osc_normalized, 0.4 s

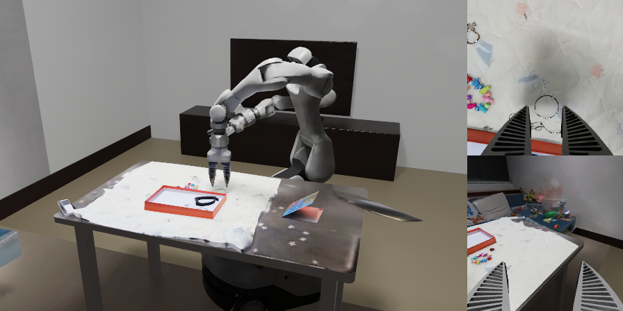R 354 -244 157, 93 4 -37, 3 -100 -1, 119. L 430 97 41, 0 -1 -100, -91 42 0, 55. Camera 955 1754 808, -32 -88 -34, -94 34 0

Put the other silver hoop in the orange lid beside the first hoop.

[0.000, 0.000, 0.000, 0.000, 0.000, 0.000, -0.99, -0.002, 0.004, -0.008, 0.000, 0.000, 0.000, 0.07]
